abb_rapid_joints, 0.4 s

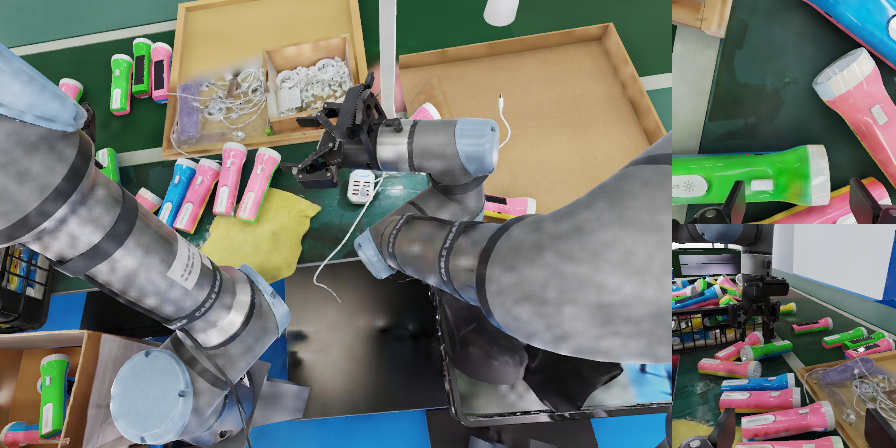R joints -40 -126 -112 39 127 -12, 418 245 211, 1 97 -26, 100 -1 0, 88. L joints -27 -103 -114 -57 92 119, 334 683 79, -6 -5 -100, -83 -56 8, 73. Camera 77 -1 776, 35 21 -91, 26 -96 -12
T_ROB_R: MoveAbsJ [-39.9,-125.8,-112.4,39.1,127.4,-12.3], vmax, fine, tool0;
T_ROB_R: g_MoveTo 87.6;
T_ROB_L: MoveAbsJ [-27.1,-103.1,-113.8,-57.3,91.8,118.8], vmax, fine, tool0;
T_ROB_L: g_MoveTo 73.4;

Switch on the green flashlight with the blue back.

T_ROB_R: g_MoveTo 87.1;
T_ROB_L: MoveAbsJ [-26.5,-103.8,-113.2,-57.2,92.4,117.3], vmax, fine, tool0;
T_ROB_L: g_MoveTo 73.9;
